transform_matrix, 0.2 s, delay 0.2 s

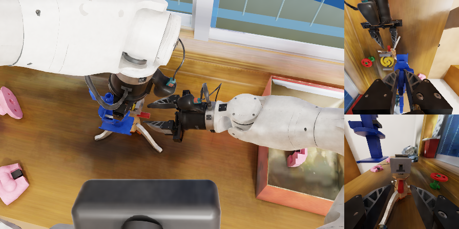R 414 43 105, 16 95 -26, 99 -17 -1, 49. L 356 90 265, 6 25 -97, -98 21 -1, 10. Camera 0 -25 854, 49 2 -87, 2 -100 -1
right matrix: 0.053 0.986 0.160 0.414 0.254 -0.168 0.952 0.043 0.966 -0.010 -0.260 0.105; gripper: 0.049
left matrix: -0.203 -0.977 0.063 0.356 -0.946 0.212 0.246 0.090 -0.253 -0.010 -0.967 0.265; gripper: 0.010

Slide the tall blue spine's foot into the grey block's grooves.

right matrix: 0.053 0.986 0.161 0.414 0.255 -0.169 0.952 0.043 0.965 -0.010 -0.260 0.105; gripper: 0.050
left matrix: -0.174 -0.983 0.057 0.363 -0.951 0.183 0.248 0.086 -0.254 -0.011 -0.967 0.267; gripper: 0.000
